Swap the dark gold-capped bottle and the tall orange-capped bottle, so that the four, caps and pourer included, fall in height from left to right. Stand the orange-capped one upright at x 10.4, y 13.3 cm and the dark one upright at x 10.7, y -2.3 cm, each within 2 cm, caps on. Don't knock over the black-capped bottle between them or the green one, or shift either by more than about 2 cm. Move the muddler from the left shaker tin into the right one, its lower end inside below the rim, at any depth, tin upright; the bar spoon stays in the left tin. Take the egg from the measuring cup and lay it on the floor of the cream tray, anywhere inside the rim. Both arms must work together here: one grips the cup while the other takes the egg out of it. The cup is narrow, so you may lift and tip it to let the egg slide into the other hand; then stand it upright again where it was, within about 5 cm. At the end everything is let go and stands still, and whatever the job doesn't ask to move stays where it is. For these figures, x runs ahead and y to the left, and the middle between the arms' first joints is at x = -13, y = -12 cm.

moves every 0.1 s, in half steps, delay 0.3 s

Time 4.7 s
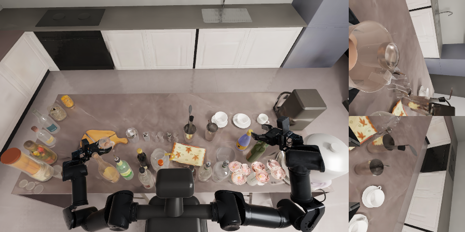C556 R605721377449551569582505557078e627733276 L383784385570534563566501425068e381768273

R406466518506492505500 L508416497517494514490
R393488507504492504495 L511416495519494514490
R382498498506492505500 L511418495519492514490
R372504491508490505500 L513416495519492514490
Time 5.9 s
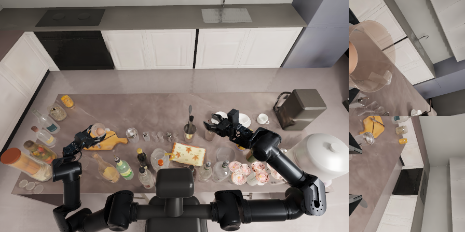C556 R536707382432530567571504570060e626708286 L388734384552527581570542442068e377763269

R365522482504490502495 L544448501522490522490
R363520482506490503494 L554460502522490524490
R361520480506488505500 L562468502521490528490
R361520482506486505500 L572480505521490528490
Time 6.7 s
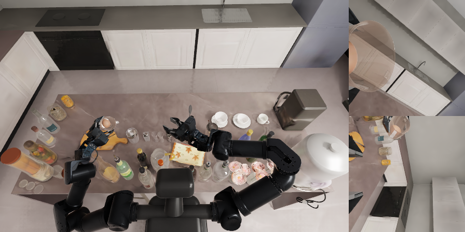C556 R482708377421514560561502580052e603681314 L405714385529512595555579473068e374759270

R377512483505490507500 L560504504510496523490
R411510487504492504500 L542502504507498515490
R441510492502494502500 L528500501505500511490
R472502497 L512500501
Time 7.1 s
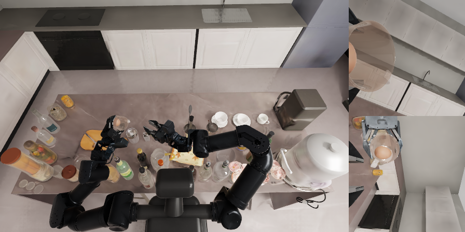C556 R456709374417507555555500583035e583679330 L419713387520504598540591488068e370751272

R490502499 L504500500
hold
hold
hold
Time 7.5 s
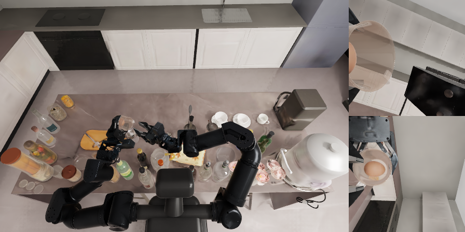C556 R446710373415505552552500585035e572680336 L424713387520503598534593491068e368746275

R488500503 L498494502505498507490
R477500508502500502500 L498488502511498515490
R460502514502500504500 L502484504515500528490
R448506519503500506500 L499480506520500536490
R452506513 L499486506520500536490
R465508510500500502500 L500490504517500532490
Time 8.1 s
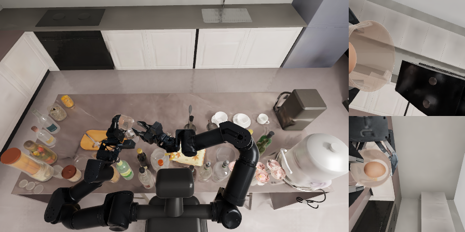C556 R442710374415503552553500585035e569680337 L424710387519498598526596497068e367744274

R483502506e490526515 L502492502513500526490
R494502501e505526513 L502492502512500523490
L502490500514500524490
L502490498514500524490
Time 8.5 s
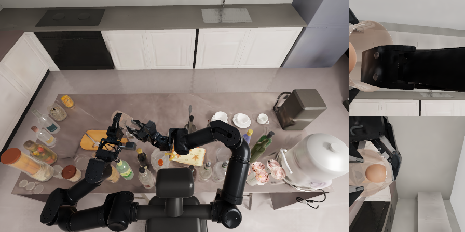C556 R434710377415500552552500585035e561683340 L425706388521488597502599512068e366741271

L502492498512500521490
L502494498510500517490
L500498500505500509490
Re504510504
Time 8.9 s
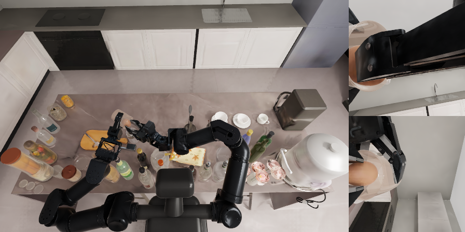C556 R434710377415500552552500585035e562686342 L426703388524482595485596522068e366740270

Re504510504
hold
hold
hold
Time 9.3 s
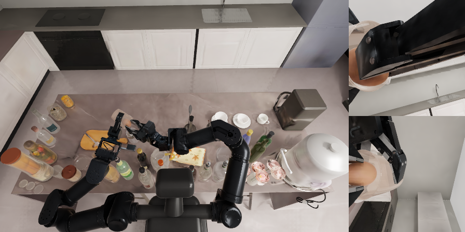C556 R434710377415500552552500585035e562687342 L426703388525480595479595525068e366739269

R500500500502500500505
R500500500502500500505
hold
hold
hold
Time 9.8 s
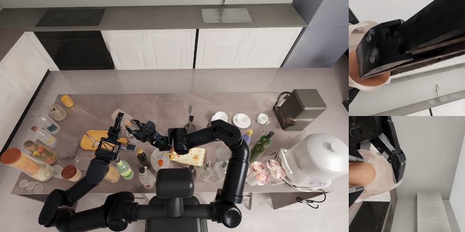C556 R434710377415500553553500585037e562687342 L426703388525480595479595525068e366740269

hold
R500500500500500500461
R500500500500500500461
R500500500500500500462
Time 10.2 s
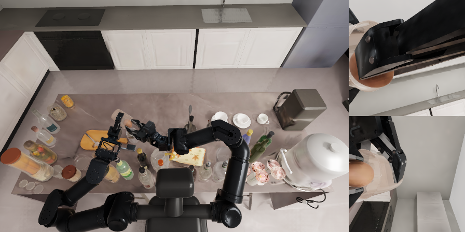C556 R434710377415500553553500585039e562687342 L426703388525480595479595525068e366740269

R500500500500500500463
R500500500500500500463
L498504500497500494490
L498508502491500487490
L496518504483500474490
L496526504478500464490
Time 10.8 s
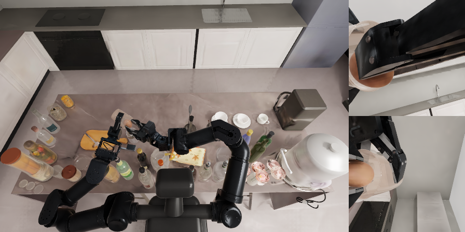C556 R434710377415500553553500585039e562687342 L426703388525480595480595525068e366740269

L496526502476500459490
Re506514505 L498526502476500459490
Re507516507 L498516502483500470490
L500506500492500483490
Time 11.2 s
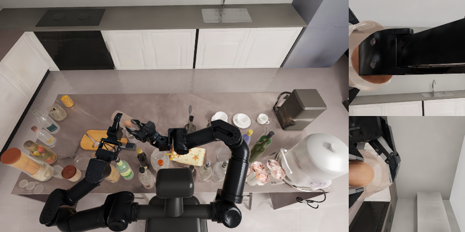C556 R434710377415500553553500585039e562688342 L424708389521489597501599511068e366741270

L500502500497500492490
hold
hold
hold
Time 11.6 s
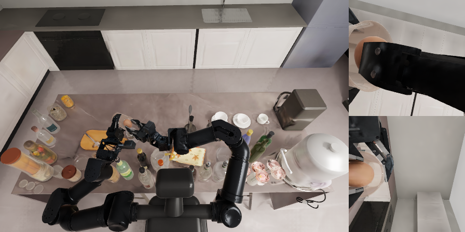C556 R434710377415500553553500585039e563689343 L423711389519496598520598501068e367743272

hold
hold
hold
R513500491
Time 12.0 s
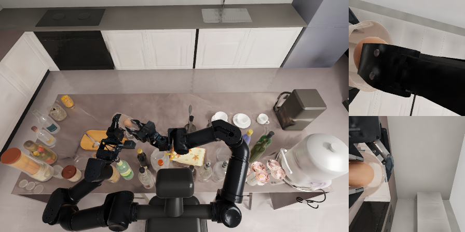C556 R434710377415500552552500585039e563689343 L423711389519496598520598500068e367743273

R528498483
R549498469 L484500496494502495490
R568496461 L471500493489504489490
R571518473494502495490 L431498489478506476490
R565538491491504491490 L405496482469510467490
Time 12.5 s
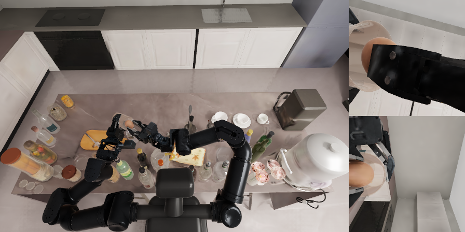C556 R438710375415500553553500585039e567689342 L423712389520497598521598499068e368744272

R569570509486508484490 L377494479468508461490
R575588518482510482490e560526484 L373502479464508456490
R578598522480510480490e560530484 L389530483464508458490
R578602520478510482490 L409552487468508463490
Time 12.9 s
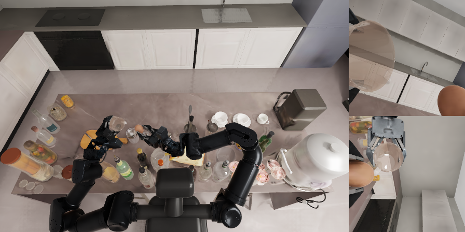C556 R451716371416506554555501584039e580689338 L411714386529513595537590477068e371754268

R580602520478510480490 L444588494467510464490
R580602520478510480490 L468606501469508467490
R580600520476512477490 L483624504467510466490
R579602518474514475490 L485628505467512466490
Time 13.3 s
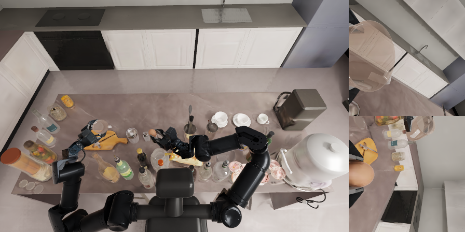C556 R467735375423525558561504579039e590694335 L392723382542527587557566452068e374758266

R575600518473514473490 L485632505467512466490
R575602518471514471490 L486630503467510466490
R573602516471516469490 L488628503467510466490
R571604513469516467490 L487626505469510469490
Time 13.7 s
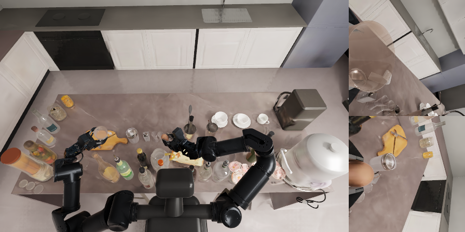C556 R483757379434549557568507573039e596696331 L388747383556533576566538435068e376762266

R569606511465516464490 L491628505476508477490
R569604513465518464490e463508528 L493626505484504484490
R565606511471514469490e467524531 L500628502491502491490
R558612504474512475490 L502628502
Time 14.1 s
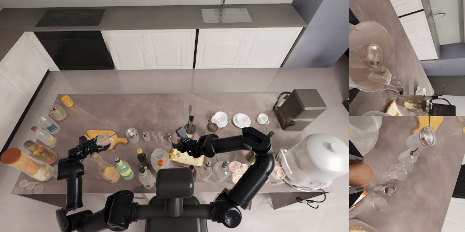C556 R498778381455574549578506562039e594696333 L386773383569535564566508425068e378765269

R551616493484508484490 L504624502
R544614486493502493490 L504622502
R532594481 L504598502
R524572482 L504576502
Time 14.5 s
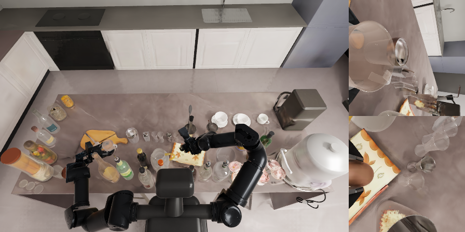C556 R511799384476589538585500553039e588700338 L385798384571535561565501424068e383770273

R511546491 L500546502
R505534492 L500532500
R500518496 L500514502
R498508496 L500504500
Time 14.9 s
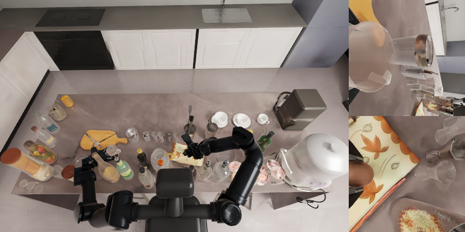C556 R517816382478591536585500553039e588708340 L386817384571535561565501424068e388776279

R498504496
R498504496
R498504496
R500504496
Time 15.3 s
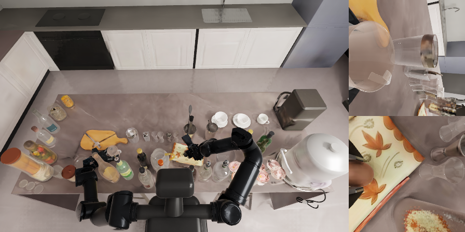C556 R517818382478591536585500553039e588710341 L386820384572534561565500424068e389776281

R500504496
R500504496
R500504496498500500521 L500500500500500500519
R500504496498500500521 L500500500500500500520
R500502496500500500518 L500500500500500500516
R500500500500500500506 L500500500500500500505
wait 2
